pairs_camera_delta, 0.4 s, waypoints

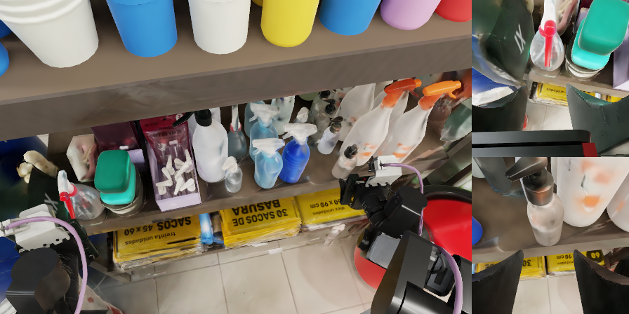R 305 59 832, -10 -67 73, 99 -7 7, 60. L -333 154 639, -39 -57 73, 91 -35 21, 47. Camera 816, 2 -49 -87

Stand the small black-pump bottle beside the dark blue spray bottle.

R: position x=-4 y=-21 z=+23 rotation rx=-0.2 ry=+0.4 rz=+0.9 grip=+1 | L: position x=+0 y=+0 z=+0 grip=+1
